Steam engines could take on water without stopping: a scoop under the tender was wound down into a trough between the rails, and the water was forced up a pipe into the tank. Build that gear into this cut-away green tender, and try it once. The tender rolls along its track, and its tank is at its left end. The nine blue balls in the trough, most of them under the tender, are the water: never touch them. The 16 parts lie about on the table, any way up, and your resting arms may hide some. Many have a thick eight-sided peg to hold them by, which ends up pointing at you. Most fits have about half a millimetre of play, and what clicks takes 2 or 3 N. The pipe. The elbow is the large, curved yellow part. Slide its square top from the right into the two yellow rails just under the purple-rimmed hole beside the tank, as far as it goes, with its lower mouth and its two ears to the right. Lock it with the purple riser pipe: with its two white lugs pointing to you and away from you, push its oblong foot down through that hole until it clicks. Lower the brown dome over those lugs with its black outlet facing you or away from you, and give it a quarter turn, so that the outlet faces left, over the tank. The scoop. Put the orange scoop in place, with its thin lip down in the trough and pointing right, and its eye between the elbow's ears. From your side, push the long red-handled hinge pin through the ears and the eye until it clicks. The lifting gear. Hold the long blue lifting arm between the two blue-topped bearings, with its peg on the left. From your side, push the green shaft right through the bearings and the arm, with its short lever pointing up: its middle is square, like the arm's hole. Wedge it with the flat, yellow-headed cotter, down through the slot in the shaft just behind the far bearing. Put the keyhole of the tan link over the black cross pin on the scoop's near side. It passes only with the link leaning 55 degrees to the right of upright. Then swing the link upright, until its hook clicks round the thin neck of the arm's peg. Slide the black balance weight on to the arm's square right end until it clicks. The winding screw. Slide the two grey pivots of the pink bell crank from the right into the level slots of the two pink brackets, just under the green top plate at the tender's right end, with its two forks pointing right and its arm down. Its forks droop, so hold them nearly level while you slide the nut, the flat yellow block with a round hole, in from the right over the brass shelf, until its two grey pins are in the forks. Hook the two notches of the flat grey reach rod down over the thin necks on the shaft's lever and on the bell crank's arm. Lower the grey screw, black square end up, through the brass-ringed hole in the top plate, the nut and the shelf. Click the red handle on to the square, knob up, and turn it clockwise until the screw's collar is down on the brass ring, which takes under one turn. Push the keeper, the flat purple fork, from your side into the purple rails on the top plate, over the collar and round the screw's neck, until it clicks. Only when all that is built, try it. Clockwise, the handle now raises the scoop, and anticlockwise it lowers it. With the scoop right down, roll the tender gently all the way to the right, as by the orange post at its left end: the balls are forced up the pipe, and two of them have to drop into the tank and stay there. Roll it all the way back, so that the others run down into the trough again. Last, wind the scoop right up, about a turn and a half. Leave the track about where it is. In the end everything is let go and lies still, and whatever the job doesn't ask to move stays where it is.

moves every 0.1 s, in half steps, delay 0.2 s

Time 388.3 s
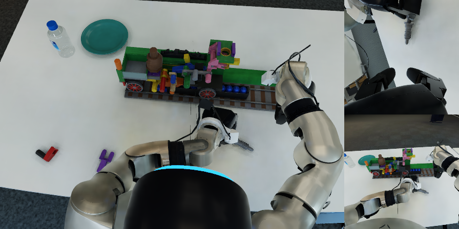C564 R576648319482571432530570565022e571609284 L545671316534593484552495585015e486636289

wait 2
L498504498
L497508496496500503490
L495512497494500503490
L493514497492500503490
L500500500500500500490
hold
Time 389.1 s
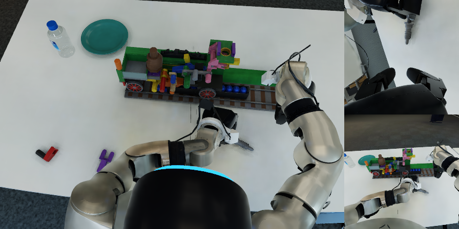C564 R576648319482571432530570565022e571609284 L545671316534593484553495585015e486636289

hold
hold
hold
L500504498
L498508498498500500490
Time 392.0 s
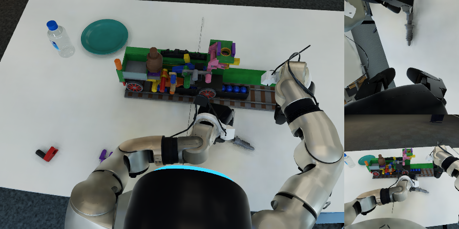C564 R574649318482571432529570565022e571609284 L538665317533593485552495585026e479635292

R458526486501502504508 L433490487507500503512
R451530485499502504507e495506505 L424494491507500503510
R466520491500500502507e495498505 L451492495506500501508
R459524494498500500510 L451490495506500499513
R449530499498500500510 L439492495506500501513
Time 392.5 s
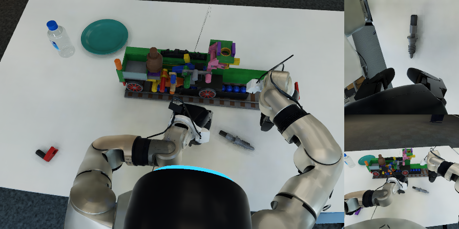C564 R565653315481571432527570566024e571612284 L522664315529595488553495585033e465634293

R440534505500502500509 L422492495508498503511
R462526502500504500507 L453490497506500501508
R473522506500504498511 L455488494508502499514
R474524514501504496510 L439490497508500501513
R466528519499502496509 L423490497508498503511
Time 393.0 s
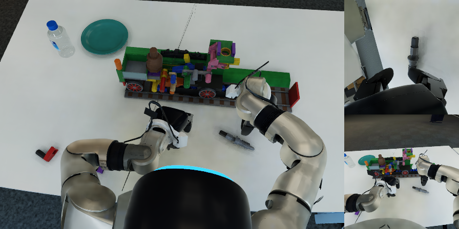C564 R555659316481570432527571565030e565614288 L510664312527596489554495584042e452632289

R482520515499504496507 L454486501508500499508
R490516516499504496506 L454486503510502499514e452488461
R490514518499502494506 L441488500510502499513e444480448
R487516520499502494505 L422488503512498502511
R496510513499502496505 L452482505512502500508
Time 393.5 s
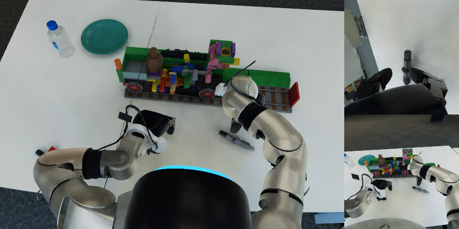C564 R548663320482571432528570565033e558617291 L494665310523597491553495585051e440628281

R503504508500502498505 L454484503508502499506
R504502501500500498505 L441488498508500501505
R500502502500500500505 L421490497508498503505
R500500500500500500505 L452488503508500499505
R500500500500500500505 L450488505508500499505
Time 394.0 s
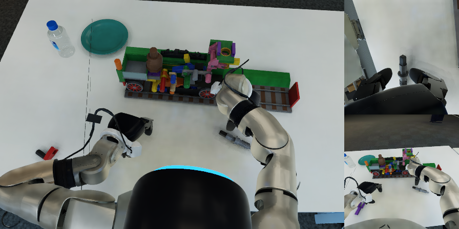C564 R547664322482571432530570565033e553618292 L479664308520598496553493584054e430619270

R500500500500500500505 L436490503508500503505
R500500500500500500505 L415492500507498505505
R500500500500500500505 L446490506508498501505
R500500500500500500505 L444490506508498501505
R500500500500500500505 L432492504508498503505
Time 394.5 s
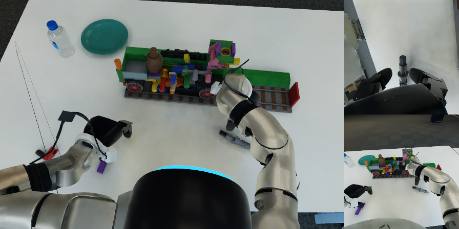C564 R547664322482571432530570565033e553618292 L466663307518598499554491584055e426605264

R500500500500500500505 L411494501507496505505
R500500500500500498505 L440494505506496501505
R500500500500500498505 L436494503505496503500
R500500500500500500505 L423496499505496505500
R502500500502500500505 L402496496505494509500
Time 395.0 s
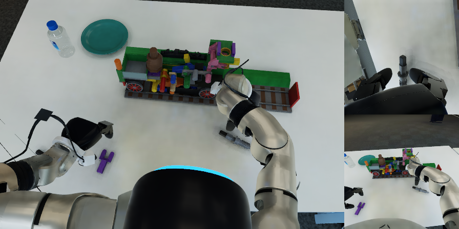C564 R547664322483571431530570565033e553618292 L455662306518598504555487582055e427596262

R500500500500500500505 L429496498505494505500
R500500500500500500505 L427494499505494507500
R500500500500500500505 L417494496505496509500
R500500500500500500505 L400494494506496511500
R500500500500500500505 L423494497505496509500
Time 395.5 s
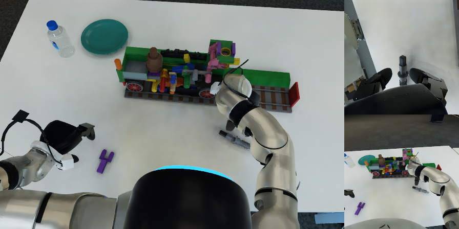C564 R547664322482571432530570565033e553618292 L440662304515599507554486583055e427594262

R500500500500500500505 L429494496503496508500
R500500500500500500505 L431494496503496510500
R500500500500500500505 L427492497503496510500
R500500500500500500505 L433490498505496509500
R500500500500500500505 L445490500503496508500
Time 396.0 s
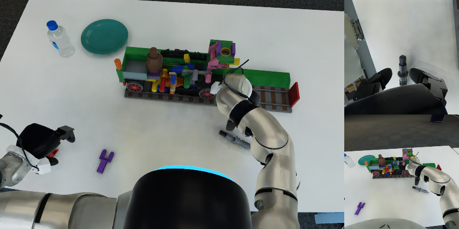C564 R547664322482571432530570565033e553618292 L427662303513599509555485582055e427596262

R500500500500500500505 L454490501503494508500
R500500500500500500505 L458488502503494508500
R500500500500500500505 L458488502505494507500
R500500500500500500505 L460488502505496507500
R500500500500500500505 L460488502503496508500
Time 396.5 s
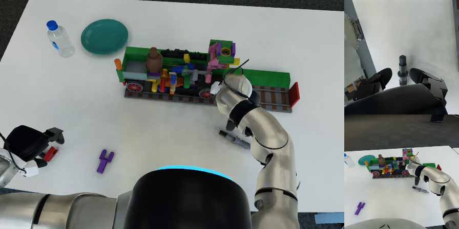C564 R547664322482571432530570565033e553618292 L421663302512599510555485582055e426599261

R500500500500500500505 L462486502503494510500
R500500500500500500505 L462486504503494508500
R500500500500500500505 L470486504503494508500
R500500500500500500505 L472486504503494508500
R500500500500500500505 L476486503503496508500
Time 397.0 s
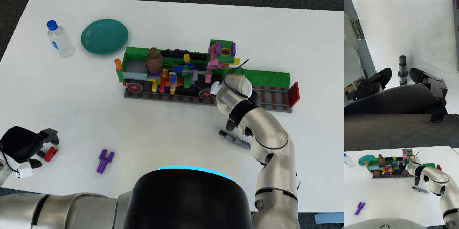C564 R547664322482571432530570565033e553618292 L418663302511599511555485582055e426601261

R500500500500500500505 L478486503503496508500
R500500500500500500505 L479486505505494507500
R500500500500500500505 L479486505505494505500
R500500500500500500505 L485488506505496503500
R500500500500500500505 L489492506
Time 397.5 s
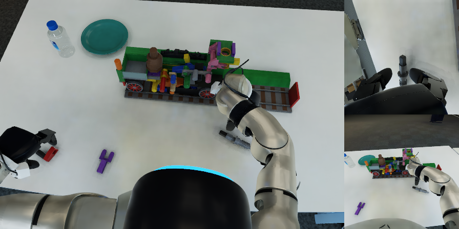C564 R547664322482571432530570565033e553618292 L417662301509599511555486582055e426601261

R500500500500500500505 L494496503
R500500500500500500505 L496498503
R500500500500500500505
R500500500500500500505
R500500500500500500505
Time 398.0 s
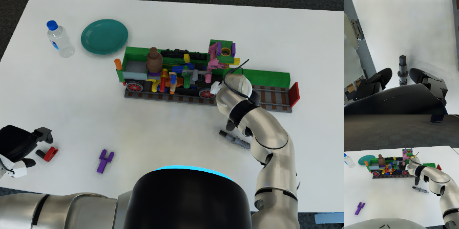C564 R547664322482571432530570565033e554618292 L415661302508599512554485583055e426601261

R500500500500500500505
R499510490500496500505
R497520482500494500505
R495524480500494500505
R495520482502496498505
R499514490502498498505
R501512490500500498505
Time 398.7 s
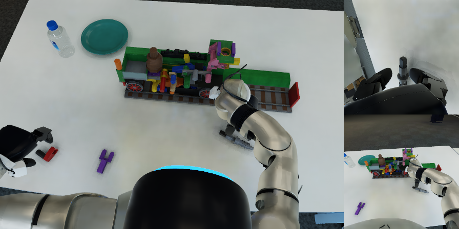C564 R546667319484571431528570566033e555619291 L415661302508599513554485583055e426601261

R501514490500500500505
R498516486500500500505
R500516486500500500505
R498514488500500500505
R501510492500500500465
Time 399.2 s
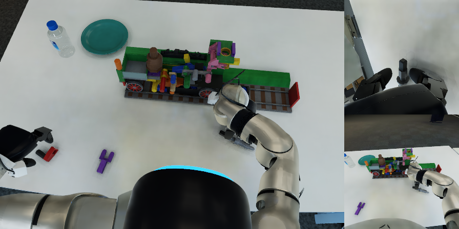C564 R546669317485571431528570566033e556621290 L415661302508599513554485583055e426601261

R501508494498502500465
R501506494498502500478
R501506496500502500488
R499506496498500500488
R501504496498500500488
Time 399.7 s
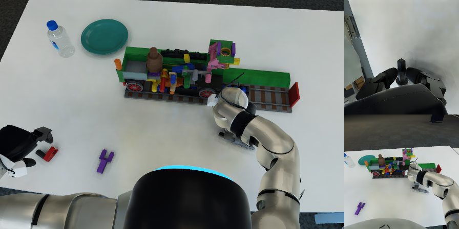C564 R546670316485572432528569567015e557621290 L415661302508599513554485583055e426601261

R501504496
R499504496
R502504498
R502504498
R499504496
R499504496
R499504496
R500504498
R500488498
R499472496
R498446502503502504490
R494428511509504507490
R492414515514506512490
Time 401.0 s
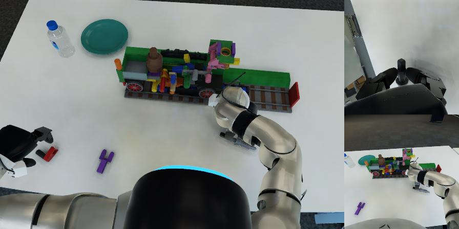C564 R547666316484571431528570566015e559618290 L415661302508599513554485583055e426601261

R488408518516508516490
R487394522521510521490
R484386527524510525490
R484380531526512527490
R484380531526512528490e504428489
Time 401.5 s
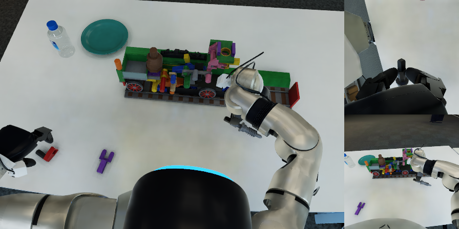C564 R546646320473578443526563573015e563607289 L415661302508599513554485583055e426601261

R487382532529514530490e500432488
R488388532529514532490
R487396534529514532490
R489396536533514532490
R489402536533514532490
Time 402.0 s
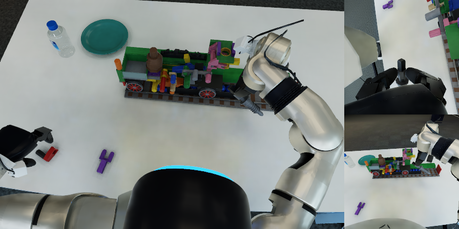C564 R544621328451580464523551583015e563594287 L415661302508599513554485583055e426601261

R489408534533514530490
R487418534533514530490
R489426536533514530490
R489436536533514532490
R489442534535514531490
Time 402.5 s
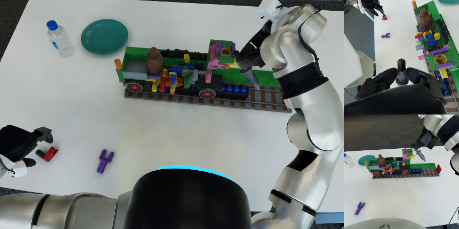C564 R543603336432573490525535590015e561589287 L415661302508599513554485583055e426601261

R488450532535514531490
R487460532533512530490
R485470533533512530490
R485476533533512530490
R485482533535512529490
